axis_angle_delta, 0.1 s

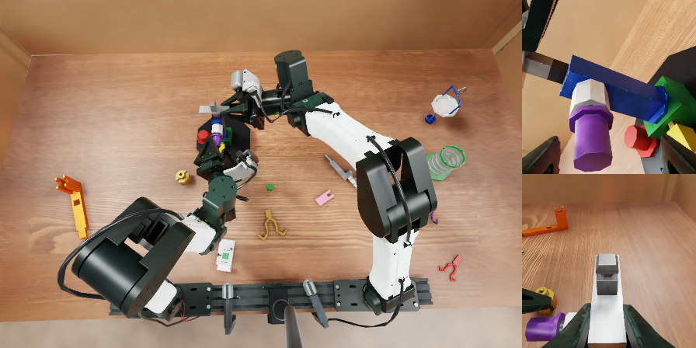R 429 106 185, 3 96 -28, 100 -3 0, 20. L 362 134 117, 98 12 -18, -10 -47 -88, 64. Camera 61 25 785, 32 0 -95, -2 -100 -1

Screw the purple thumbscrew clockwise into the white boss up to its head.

right rotation: -0.44 0.90 -0.05 0.1; gripper: 0.7
left position: -0.1 0.1 1.2; rotation: -0.97 -0.02 0.24 22.9; gripper: 6.4
